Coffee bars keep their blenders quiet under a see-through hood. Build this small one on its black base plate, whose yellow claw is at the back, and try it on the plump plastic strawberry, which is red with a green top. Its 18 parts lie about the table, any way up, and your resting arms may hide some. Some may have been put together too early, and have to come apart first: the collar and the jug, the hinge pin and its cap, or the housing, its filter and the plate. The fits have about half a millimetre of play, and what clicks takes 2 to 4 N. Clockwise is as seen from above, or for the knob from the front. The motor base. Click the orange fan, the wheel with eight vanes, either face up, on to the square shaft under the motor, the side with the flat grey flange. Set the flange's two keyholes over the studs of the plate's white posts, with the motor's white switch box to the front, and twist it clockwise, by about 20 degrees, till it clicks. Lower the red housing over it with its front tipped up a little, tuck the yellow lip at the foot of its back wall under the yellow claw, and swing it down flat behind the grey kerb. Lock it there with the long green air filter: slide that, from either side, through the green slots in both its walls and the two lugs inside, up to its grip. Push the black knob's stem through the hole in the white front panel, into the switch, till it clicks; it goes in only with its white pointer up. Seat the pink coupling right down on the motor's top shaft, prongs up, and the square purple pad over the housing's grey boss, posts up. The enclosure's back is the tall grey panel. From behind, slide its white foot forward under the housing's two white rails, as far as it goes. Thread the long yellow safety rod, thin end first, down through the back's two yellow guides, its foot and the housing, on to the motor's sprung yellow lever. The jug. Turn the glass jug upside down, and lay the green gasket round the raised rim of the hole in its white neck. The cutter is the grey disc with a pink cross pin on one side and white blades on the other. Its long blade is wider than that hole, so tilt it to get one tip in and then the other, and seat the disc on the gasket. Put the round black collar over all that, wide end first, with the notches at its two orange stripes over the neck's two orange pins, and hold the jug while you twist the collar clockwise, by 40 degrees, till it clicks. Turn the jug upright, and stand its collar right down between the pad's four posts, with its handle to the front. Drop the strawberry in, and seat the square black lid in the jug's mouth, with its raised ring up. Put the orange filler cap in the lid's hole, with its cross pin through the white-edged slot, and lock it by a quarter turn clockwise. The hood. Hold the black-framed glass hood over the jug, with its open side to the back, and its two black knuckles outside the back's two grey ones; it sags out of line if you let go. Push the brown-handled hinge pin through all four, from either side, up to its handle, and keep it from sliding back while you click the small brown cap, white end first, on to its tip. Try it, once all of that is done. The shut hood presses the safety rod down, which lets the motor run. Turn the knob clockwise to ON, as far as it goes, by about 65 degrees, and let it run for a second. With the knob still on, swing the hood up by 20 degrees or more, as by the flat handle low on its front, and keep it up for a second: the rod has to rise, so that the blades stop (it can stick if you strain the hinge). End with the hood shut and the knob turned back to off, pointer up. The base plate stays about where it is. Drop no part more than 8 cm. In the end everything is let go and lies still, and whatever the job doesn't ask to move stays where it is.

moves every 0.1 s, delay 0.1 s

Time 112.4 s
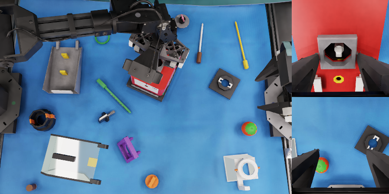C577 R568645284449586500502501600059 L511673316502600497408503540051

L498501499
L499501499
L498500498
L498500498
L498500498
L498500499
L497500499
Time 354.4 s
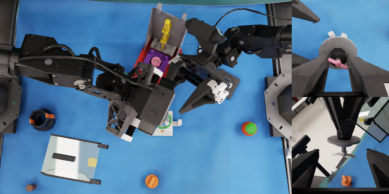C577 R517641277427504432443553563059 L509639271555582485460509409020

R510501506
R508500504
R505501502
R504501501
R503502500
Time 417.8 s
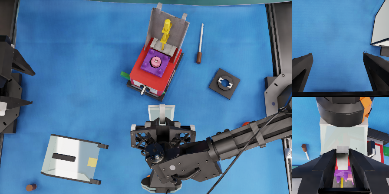C577 R515671274506586551400506502014 L438642287548588501503499400062

R502510501498501499490
R504513502
R504513502
R504513501
R504513501
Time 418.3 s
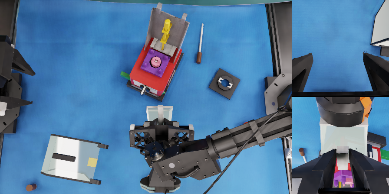C577 R514672274505587549400505502014 L438642287548588501503499400062

R505514501
R505514501
R505513501
R505512501501501497490
R505512501501501497490
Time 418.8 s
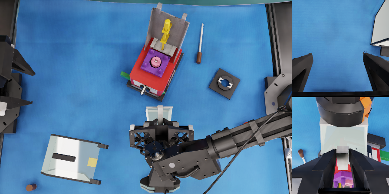C577 R514673274504587549400504502014 L438642287548588501503499400062

R505512501501501497490
R505512501501501497490
R504511501
R503506501
R501503501
R501501500
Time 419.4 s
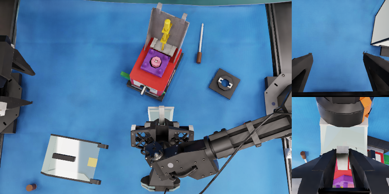C577 R515675274507587550400506502014 L438642287548588501503499400062

R500501500500500500514
R500500500500500500512
R500500500500500500509
hold
hold
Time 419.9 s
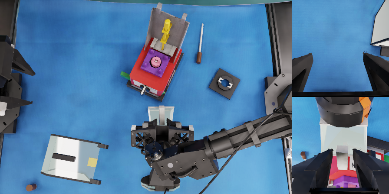C577 R515676274507587550400507503024 L438642287548588501503499400062

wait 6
R499488492 L508494498496495501470
R498475485 L516489497493489504470
R496470481 L518486497493489504482
R501465483497502504500 L523484496491487505500
R505459487494506508500 L528482496490484505500
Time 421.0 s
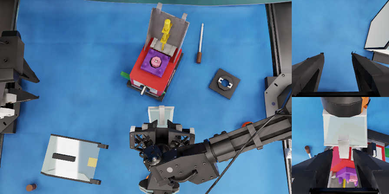C577 R515670272509586550400508505024 L443640286543590499513492401034

R503466492495505508500 L521487498493488503500
R506468499494508511500 L522488498493488504500
R510470504492511513500 L527486498491484505500
R516469509491514514500 L534487497490481506500
R519471512491515514500 L536488497490481506500
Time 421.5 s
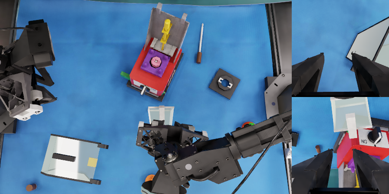C577 R519658271504590543402495518024 L454636284535593495536482408034

R520474513491516514500 L538490497490481506500
R521475512491515514500 L538491498491481506500
R522478511490515513500 L538494499491481506500
R523480511490516513500 L538496498491481507500
R523483510490516512500 L538499499492480507500
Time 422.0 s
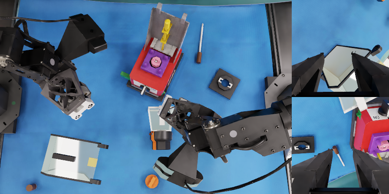C577 R529649276494595531412480543024 L471635281525596490563477426034

R523484510490516512500 L539500499492481507500
R523486509490516512500 L538502499492481506500
R523488508490516511500 L538503500492481506500
R515493505493510507500 L524499501495487503500
R514495504493510507500 L523500502496487503500
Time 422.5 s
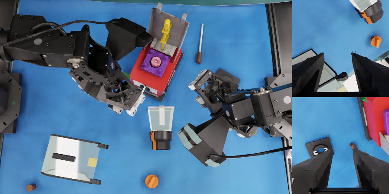C577 R540643280483596521429473566024 L488641279515598485584480450033

R517495504492512508500 L527503501495484505500
R513496503494509507500 L521501502496488503500
R514497504493510507500 L521503502496488503500
R517498503491512508500 L526506503495485505500
R512498503493510506500 L520503503496488504500
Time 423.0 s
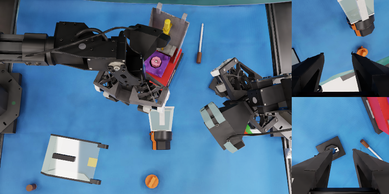C577 R547641282476596515444474578024 L499648278508598481594486469033

R513499502493510506500 L520505503496487504500
R516501503492512507500 L524507502496485504500
R512500502493510506500 L519504503497488503500
R513502502492511506500 L518504503497488503500
R515504502491513507500 L519506503497486504500
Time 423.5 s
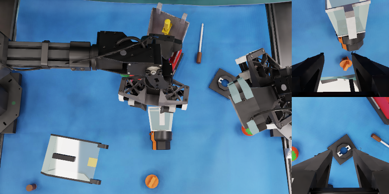C577 R555640283468594509461477589024 L509658278501597477599496488033

R511502501493510506500 L514501503498490503500
R511503500492510506500 L510498504498492501500
R513506501490512506500 L510495504498492500500
R509504501492509505500 L507492504498494500500
R508505500493509505500 L504486504499496498500
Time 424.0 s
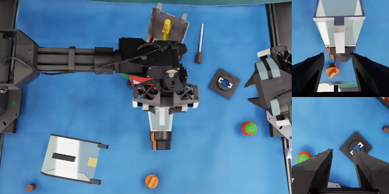C577 R562641284459591504479486597024 L514666278497596474600504501033

R508506499493509504500 L501482504500498497500
R508506499493508504500 L501481504500498497500
R505506500495506502500 L501481504500498497500
R503505500495506502500 L501482504500498497500
R503505499495506502500 L501483503500499497500
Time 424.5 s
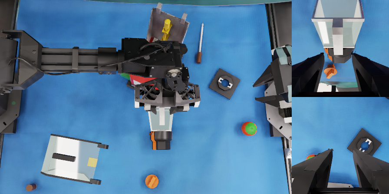C577 R567642284452588501491494599024 L515666278496596473600505503033

R503506499495506503500 L500484503500499497500
R504506499495506503500 L500489501
R502506499495505502500 L500493500
R499504499497503500500
R497503499
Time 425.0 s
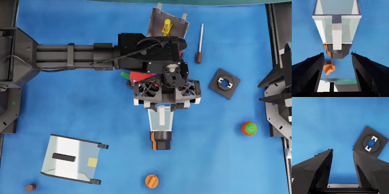C577 R569644284448585500500500600024 L515662279499596473600502504033

R497503498
R497503498
R497503498
R497503499
R498502499
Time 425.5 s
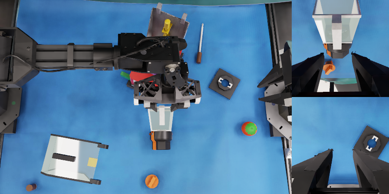C577 R569644284448585500501501600024 L515662279499596473600502504033

hold
hold
hold
hold
L500511497
L499519494501500500500
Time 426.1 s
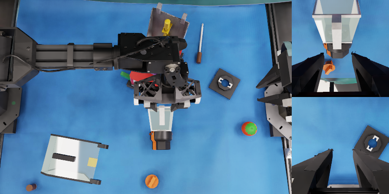C577 R569644284449586499501501600024 L515662279499596473600502504033

L498525492
L497519492
L497518490501502501500
L496519490
L496519490
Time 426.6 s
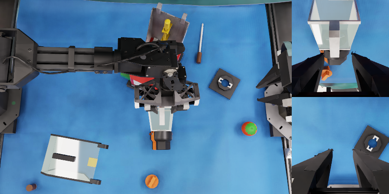C577 R569644284449586499501501600024 L516667278501597474600500506033

L496517491
L497514492
L496515493501502502500
L496517492501502502500
L496519492501502502500
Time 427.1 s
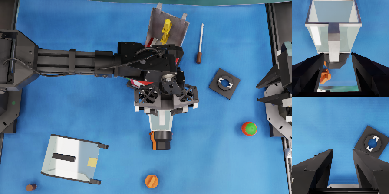C577 R569644284449586499501501600024 L516670277502597474600499506033

L496518493501502503500
L495516493501503503500
L495516494500502503500
L495515494500502503500
L495514494500502503500
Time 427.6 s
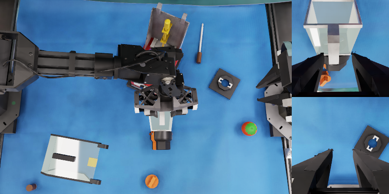C577 R569644284449586499501501600024 L516671277503597475600499506033

L495514494500502503500
L495514494500503503500
L497511495500502503500
L498507496
L499504499
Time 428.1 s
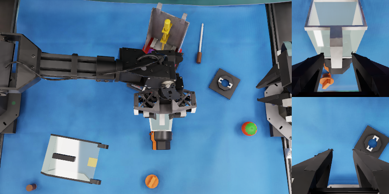C577 R569644284449586499501501600024 L515674276500597475600501505033

hold
hold
hold
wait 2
L500499500500500500466
L500500500500500500466
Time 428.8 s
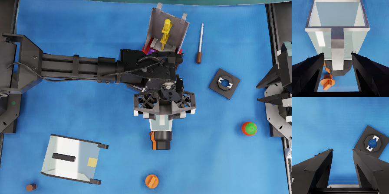C577 R569644284449586499501501600024 L515675275499597475600502504026

L501499500500500499481
L501499500500500499487
L500500500500500500487
L500500501500500500487
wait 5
L502485494
L503469488
L506460470501500499490
